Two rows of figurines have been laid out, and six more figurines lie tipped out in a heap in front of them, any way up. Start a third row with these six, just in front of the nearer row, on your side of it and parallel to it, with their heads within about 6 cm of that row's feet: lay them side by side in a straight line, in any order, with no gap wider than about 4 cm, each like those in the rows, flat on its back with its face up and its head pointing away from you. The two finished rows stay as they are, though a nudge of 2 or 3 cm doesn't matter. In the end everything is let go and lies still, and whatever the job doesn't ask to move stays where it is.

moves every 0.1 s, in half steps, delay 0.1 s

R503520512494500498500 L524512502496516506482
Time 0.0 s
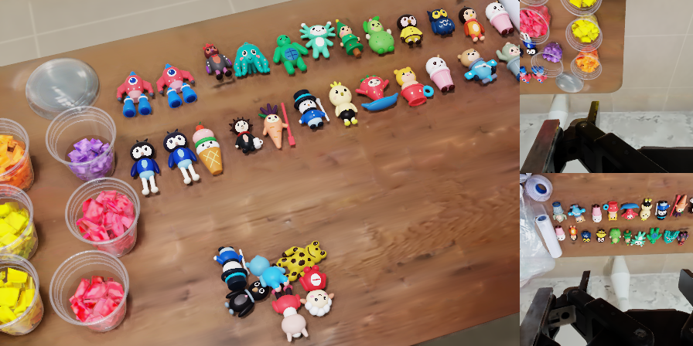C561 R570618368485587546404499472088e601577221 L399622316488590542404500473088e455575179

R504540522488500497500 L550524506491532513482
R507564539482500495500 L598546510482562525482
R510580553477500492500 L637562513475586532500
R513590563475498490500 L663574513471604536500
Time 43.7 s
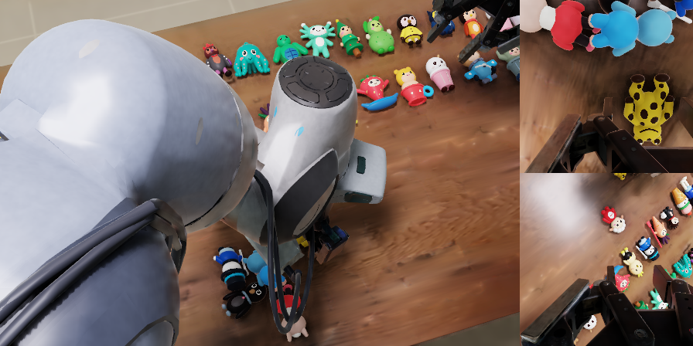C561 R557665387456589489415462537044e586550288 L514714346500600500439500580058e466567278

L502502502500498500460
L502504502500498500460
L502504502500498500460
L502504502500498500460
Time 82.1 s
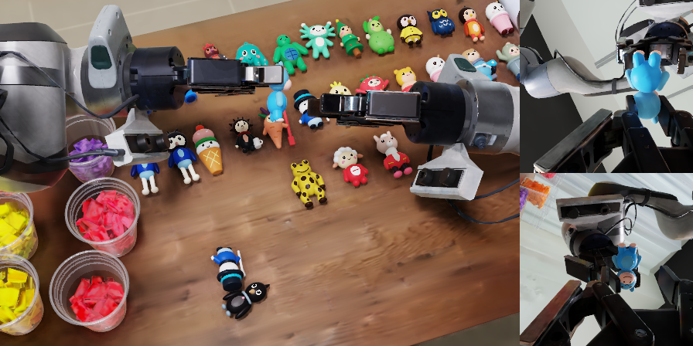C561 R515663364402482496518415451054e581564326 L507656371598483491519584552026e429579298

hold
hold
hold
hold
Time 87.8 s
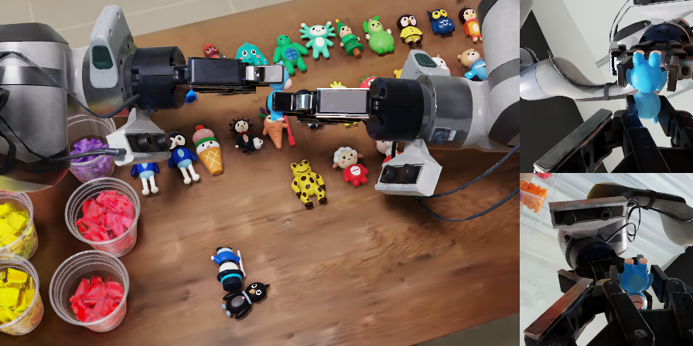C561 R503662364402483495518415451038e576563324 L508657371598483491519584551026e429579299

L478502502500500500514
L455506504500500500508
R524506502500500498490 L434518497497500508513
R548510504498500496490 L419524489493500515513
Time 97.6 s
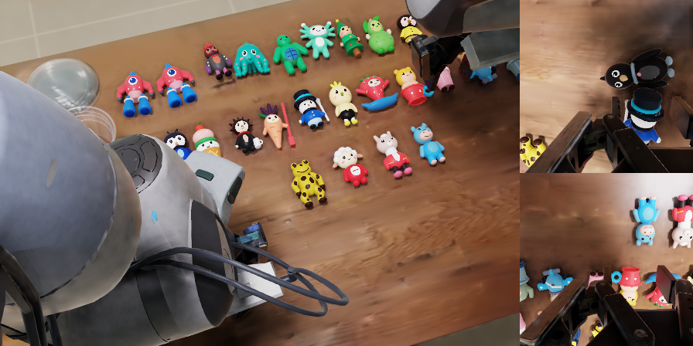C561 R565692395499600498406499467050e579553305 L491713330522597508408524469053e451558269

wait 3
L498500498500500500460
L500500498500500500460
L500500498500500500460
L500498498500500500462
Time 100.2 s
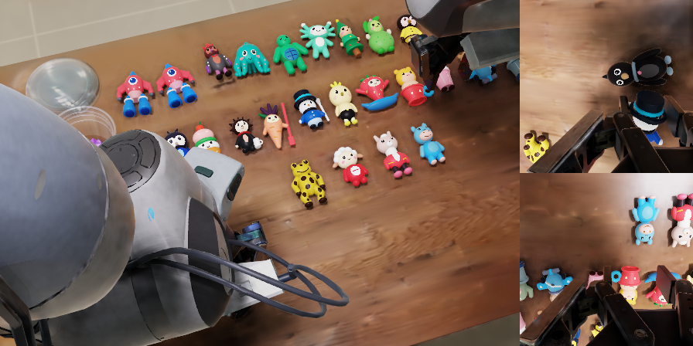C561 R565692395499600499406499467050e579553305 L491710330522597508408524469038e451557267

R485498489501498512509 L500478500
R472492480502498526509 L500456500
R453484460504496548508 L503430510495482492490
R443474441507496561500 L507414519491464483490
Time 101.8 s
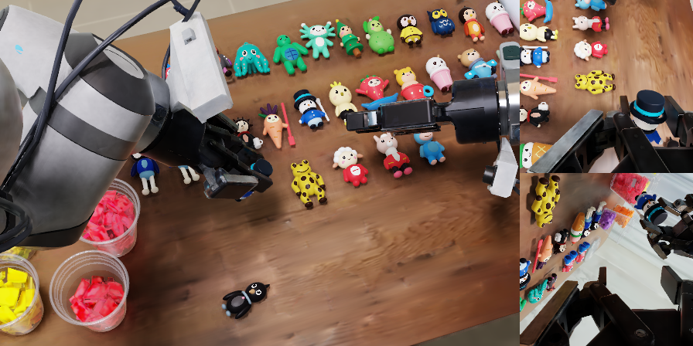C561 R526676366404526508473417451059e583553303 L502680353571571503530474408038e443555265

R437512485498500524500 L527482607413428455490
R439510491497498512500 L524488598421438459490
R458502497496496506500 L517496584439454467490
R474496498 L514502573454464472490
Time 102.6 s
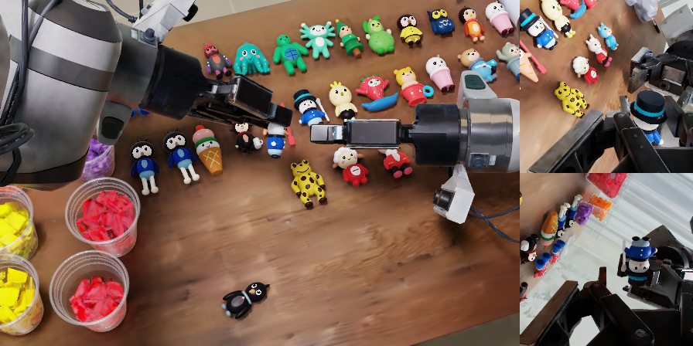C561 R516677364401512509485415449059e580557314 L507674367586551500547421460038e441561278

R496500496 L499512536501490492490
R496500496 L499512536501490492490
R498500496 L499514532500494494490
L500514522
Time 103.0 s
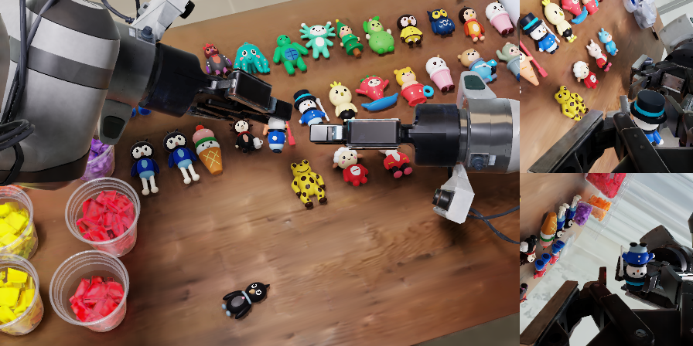C561 R515677363401512509485414451059e580557314 L507674369587549503547420463038e440562279

L503510514
L503504506
hold
L500494496
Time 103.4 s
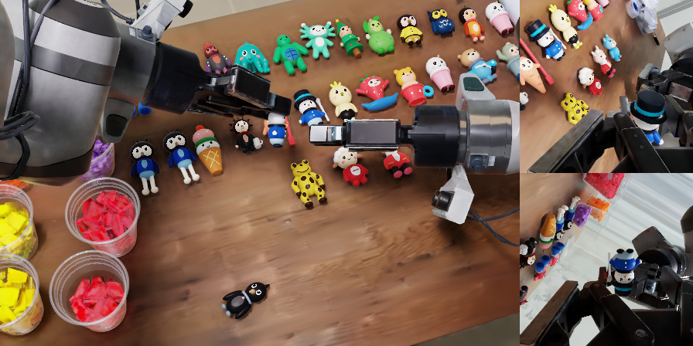C561 R515677363401512509486414452059e580557314 L507676372588548504546419463038e440564282

L498494494
L497494494
L497496494
L497496494
L497496494
L497496494
L497496494
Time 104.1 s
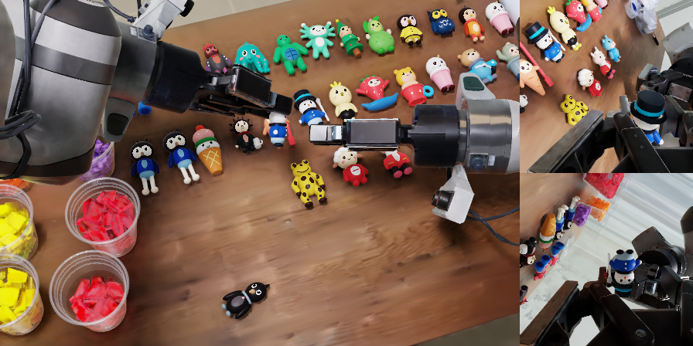C561 R515677363401512509486414452059e580557314 L507675372588548504546419462038e440564282

L497498494
L497500494
L498502496
hold
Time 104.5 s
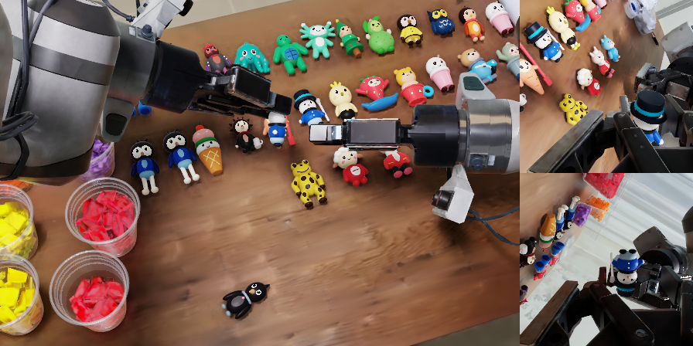C561 R515677363401512509486414452059e580557314 L507675371588548504546419462038e440563281

hold
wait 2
R484502501
R468506503500500498500
R455508504
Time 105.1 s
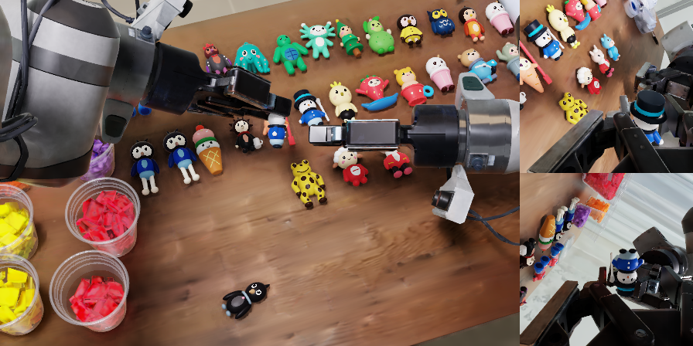C561 R515677363401512508486414451058e580557314 L507675371588548504546419462038e440563281

R451510510
R463512513
R469514513
R477514516498506496500
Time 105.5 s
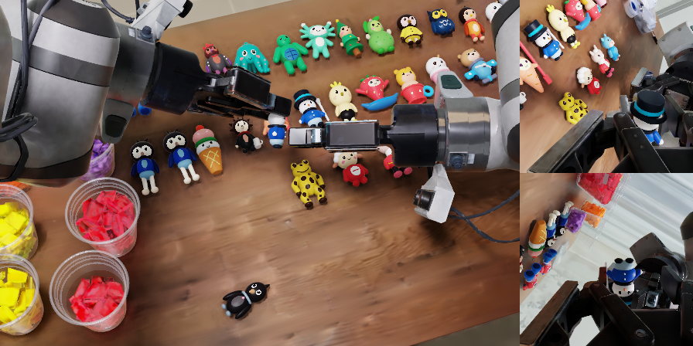C561 R508677362401511505488414451058e578557315 L507675371588548504546419462038e440563281

R481514516498506496500
R481512516498506498500
R479512514500508498500
R483512515500508498500
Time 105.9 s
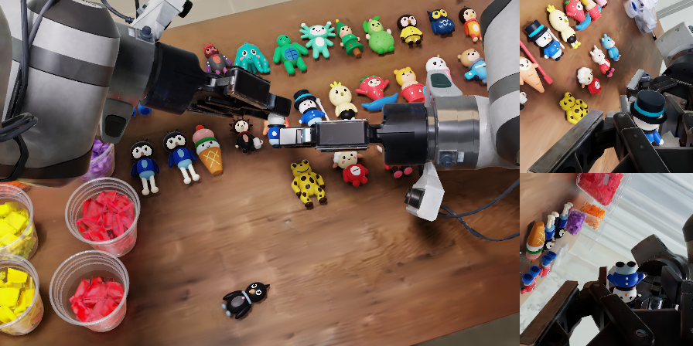C561 R506677362401512504488414451058e577558315 L507675371588548504546419462038e440563281

R483512513500508498500
R485512513500508498500
R485512513500506498500
R485512513500506498500
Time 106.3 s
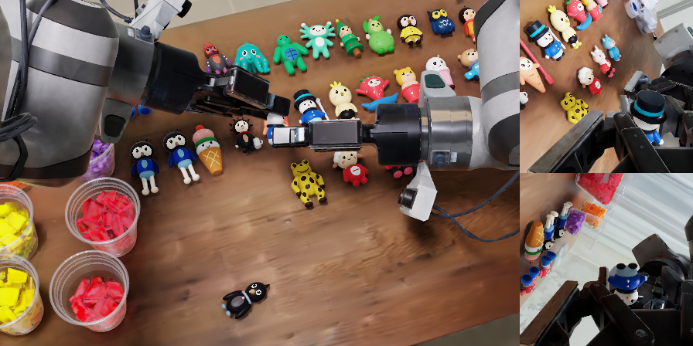C561 R504677363401512505487413452059e576558316 L507675371587548504546420463038e440563281

R487510513500506496500
R491510513500508496500
R493510511500508498500
R497508512500508498500
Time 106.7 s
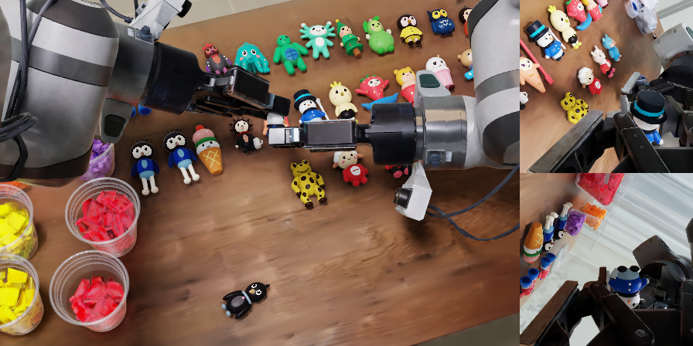C561 R503678363401512504487414451059e576558316 L507675371587548504546420463038e440563281

R497508512500508498500
R497508508500506498500
R498506502
hold
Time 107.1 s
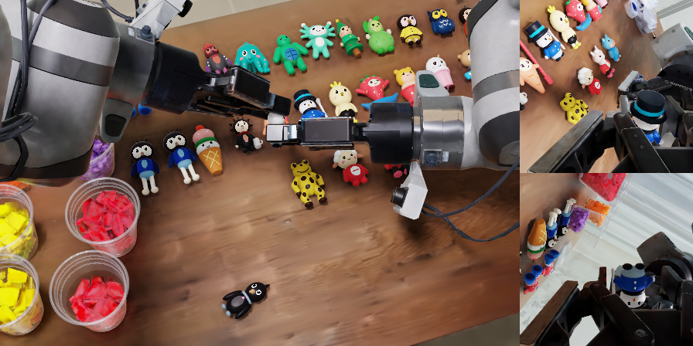C561 R502678364401513507486413452059e575558316 L507675371588548504546420462038e440563281

hold
hold
hold
hold
R502500498502500500460
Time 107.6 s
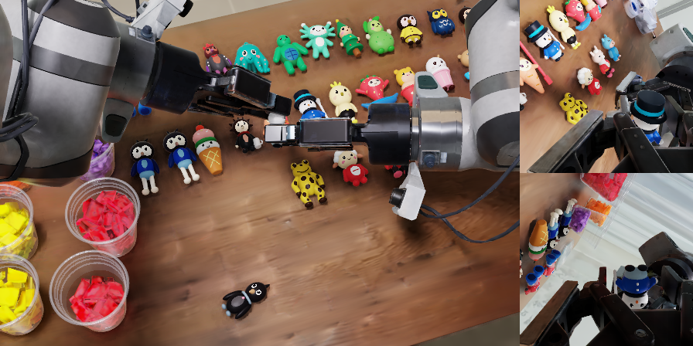C561 R502679364401513507485413453058e575558316 L507675371588548504546420462038e440563281

R502500498502500500460
R502498498502500500460
R502498500502500500460
R502498500502500500460
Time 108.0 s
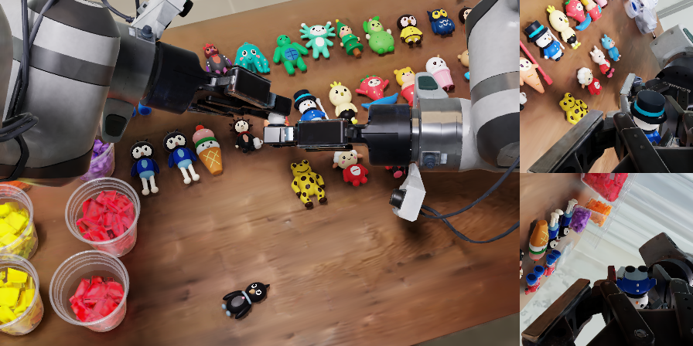C561 R502679364401513508485413452042e575558316 L507675371588548504546420463038e440563281

R502498500502500500460
L500502500500500500514
L500502500500500500514
L478490498500500500514
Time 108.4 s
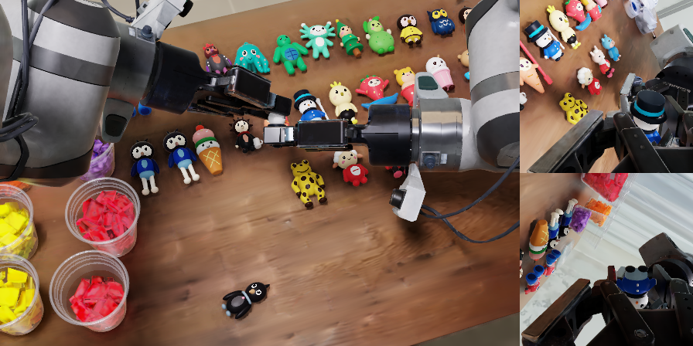C561 R502679364401513508485414452042e575558316 L507675371588548504546420463040e440563281

L458478499500500500509
L441472491512506505492
L431464480521514508492
R524496500498500498490 L449474464549532516493
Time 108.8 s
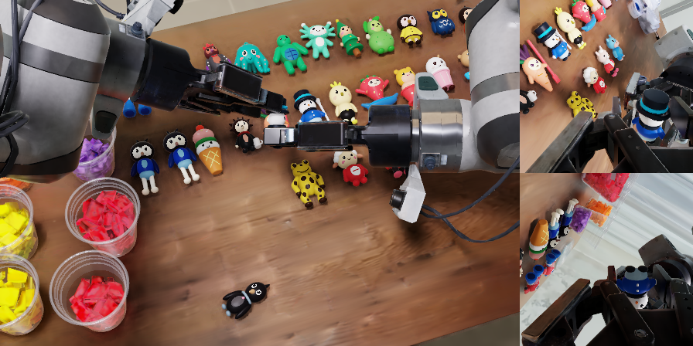C561 R502679364401513508485414451042e575558316 L503674372587550504547421461048e439563280

R548494500498500496490 L464490449572546526500
R593508512494500469490 L481506434586560531500
R631518521490500445490 L492516427591566536500
R658522535486502421490 L498518424591574538500
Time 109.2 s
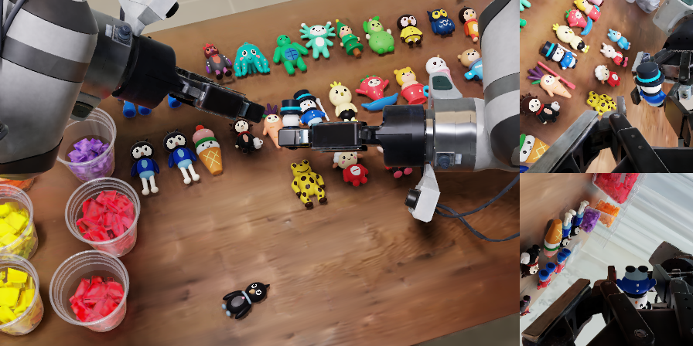C561 R510683365402521508478415452042e577557314 L499674369581558503542444428044e439560276

R667514544485502409490 L498518426591578538500
R667510548486504403490 L496518427587582537500
R666514550488506401490 L492518429585586537500
R664524552490508401490 L490518429579588537500
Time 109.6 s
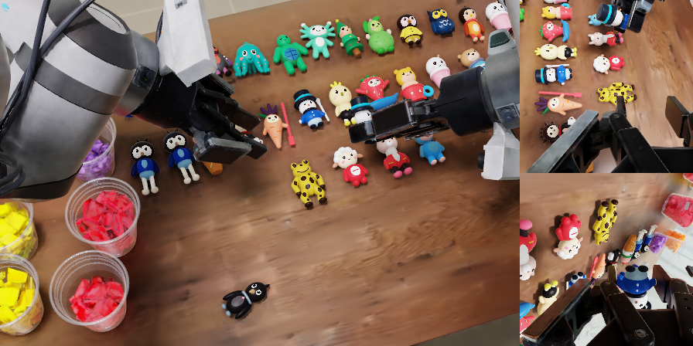C561 R536689371423563505441431458042e581552300 L500679362571571502513489401044e442557270

R662534553490506399490 L490518429577592538500
R658540555490506401490 L490518429573596538500
R658542561492508401490 L490518429569598538500
R632548559495508419490 L490518429563602535500
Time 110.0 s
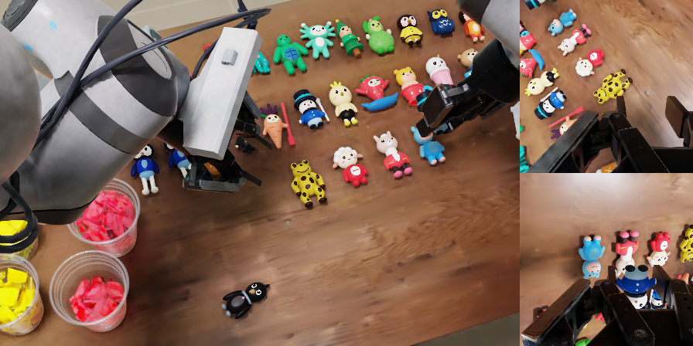C561 R561694377465594501413468463042e582551294 L501683355557582501466525409044e444555265

R612558555498508432490 L488518431559604535500
R572568546498506456490 L485520433555606535500
R537574539500504476490 L485520435551608534500
R515568533499500490490 L485518433547612534500
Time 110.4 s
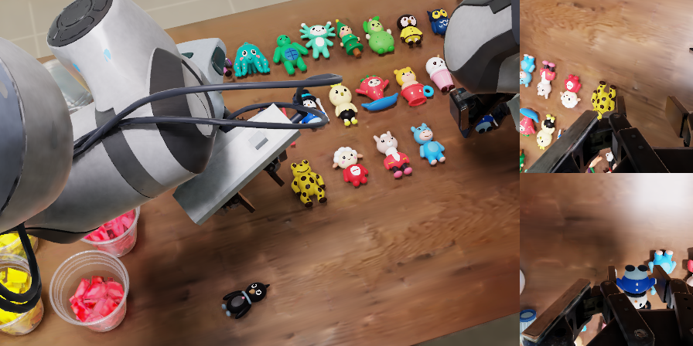C561 R577702381497600500406497467042e581552301 L502688346540592500418536455044e446554261

R508558531500500494490 L487518435543614534500
R506544529 L487516435537614533500
R504536526 L485516437533616533500
R502526524 L485516437527618532500
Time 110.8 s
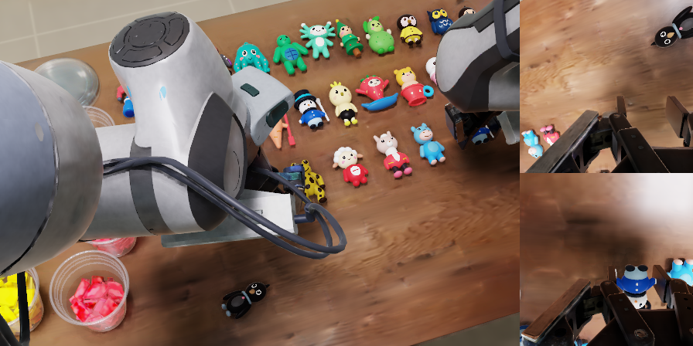C561 R578709381499600499406498467042e580555309 L503691340526597499404526507044e448554260

R500522524 L485516439523618532500
R498516524 L485514443518610530500
R498510524 L486514445512602527500
R498506522 L484510453506582523500
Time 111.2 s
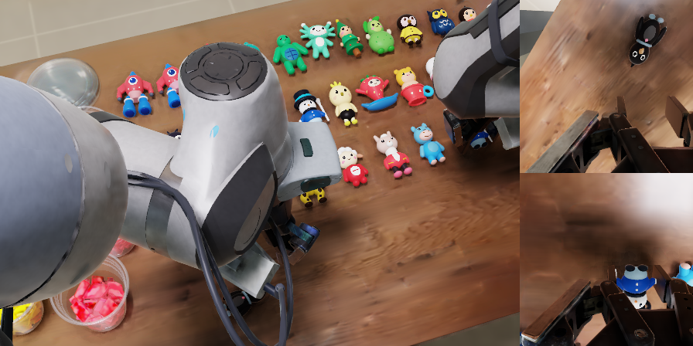C561 R578712382499600499406499467042e580556312 L503695333510600500421508561044e449554259

R498504522 L483508460501566518500
R498504522 L480504470499542512500
R498504522 L482500478499526508500
R499504518 L481500482500514506500
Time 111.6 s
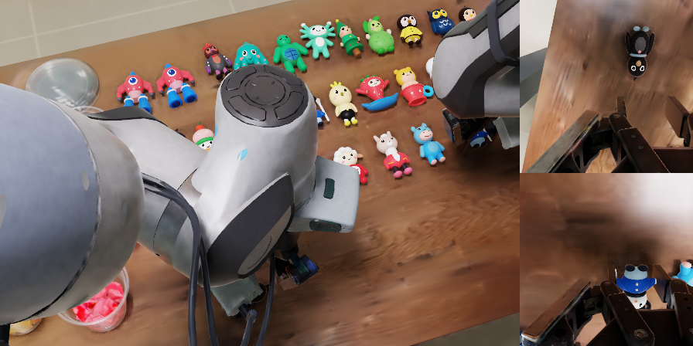C561 R578712382499600499406499467042e580557313 L504696329502600500441501581044e450554258

R499504512 L481498484498510506500
R500504506 L481498482498508504500
L483498485498508504500
L485498487500506504500
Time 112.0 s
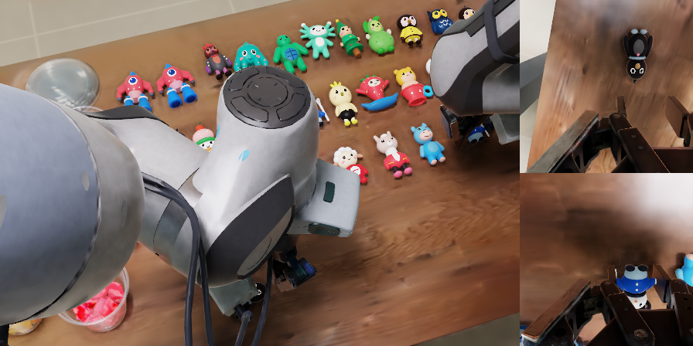C561 R578713385500600500406500466042e580557315 L503697328501600500444501583044e450554258

L487496491
L491492493
L494492498
L496492500
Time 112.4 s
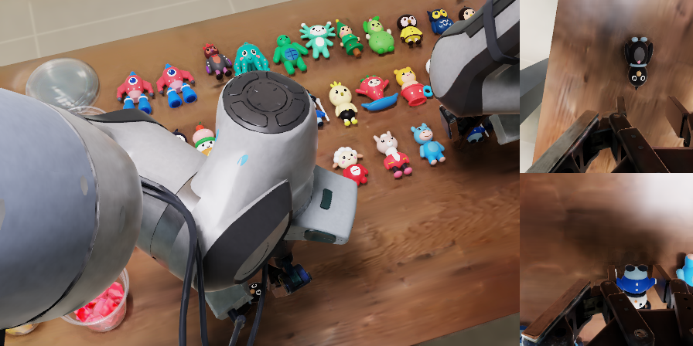C561 R578713385500600500406500467042e580557315 L502697327500600499446501584044e450553258

L498494500
hold
hold
hold
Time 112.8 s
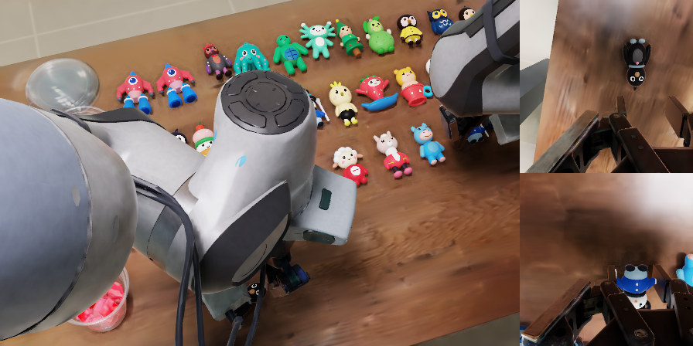C561 R578713385500600500406500467042e580557315 L501696327500600500446500584044e449553256

hold
hold
hold
hold
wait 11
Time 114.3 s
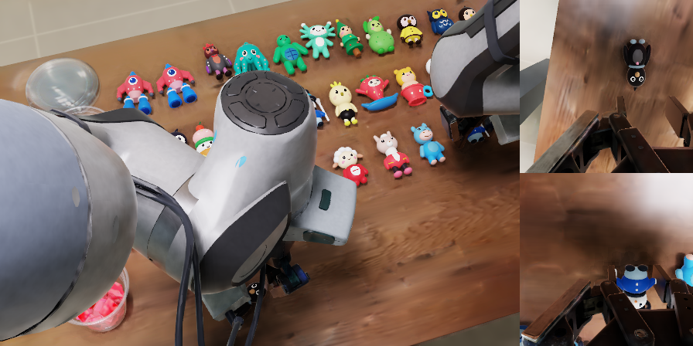C561 R578713384500600500406500467042e580557314 L501696327500600500446500584044e449553257

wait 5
L502500502
R500504502 L496522498
R502506502 L489544493
R502506502500500500514 L487560493
R500506502500500500512 L485570491
R500482502500500500512 L487566491
